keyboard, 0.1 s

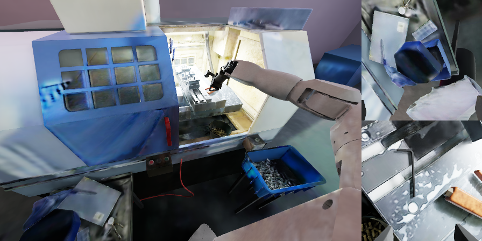R 222 434 812, -32 82 47, 34 -36 87, 48. L -293 349 -127, -18 94 29, -12 27 -96, 89. Base. Head -41 43. Camera 554, 0 69 73, 100 0 0

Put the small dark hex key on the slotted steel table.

R> z2
